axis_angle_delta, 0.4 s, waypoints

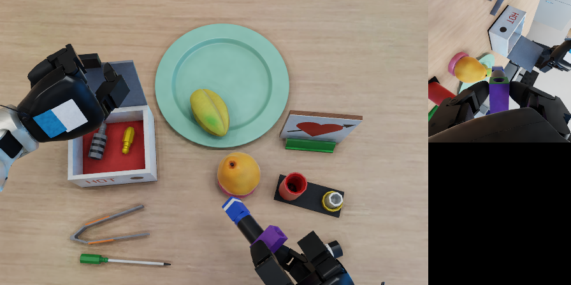R 162 -48 153, 75 56 -35, 1 52 85, 23, tips -7 65 133, -8 96 127, -46 39 61. L 396 194 201, 85 6 -52, 7 -100 -1, 54, tips 6 53 126, 7 116 133, 44 45 57. Camera 145 10 728, 27 1 -96, -1 -100 -2

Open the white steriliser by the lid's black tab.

right position: 0.0 0.0 0.0; rotation: -0.32 0.73 0.60 0.1; gripper: 0.2; thumb: 0.0 0.0 0.0; index: 0.0 0.0 0.0
left position: 0.3 0.0 0.4; rotation: -0.60 -0.77 0.24 1.0; gripper: 6.6; thumb: 0.1 -0.3 0.0; index: 0.1 0.2 0.0
